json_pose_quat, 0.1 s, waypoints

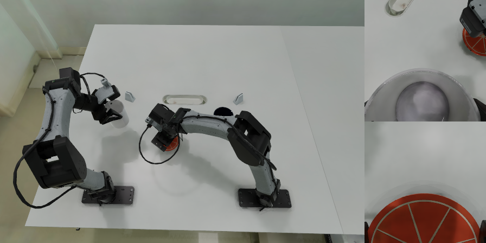R 241 99 51, 19 31 -93, 85 -53 0, 93. L 289 282 199, 30 -56 -77, -87 -49 2, 80. Camera -165 7 899, 50 2 -87, 2 -100 0
{"right": {"position": [0.241, 0.099, 0.051], "rotation": [0.090, -0.859, -0.479, -0.158], "gripper": 0.093}, "left": {"position": [0.289, 0.282, 0.199], "rotation": [0.180, 0.815, -0.471, 0.286], "gripper": 0.080}}

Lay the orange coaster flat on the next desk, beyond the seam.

{"right": {"position": [0.239, 0.088, 0.052], "rotation": [0.087, -0.861, -0.476, -0.158], "gripper": 0.089}, "left": {"position": [0.289, 0.281, 0.199], "rotation": [0.180, 0.814, -0.473, 0.285], "gripper": 0.073}}
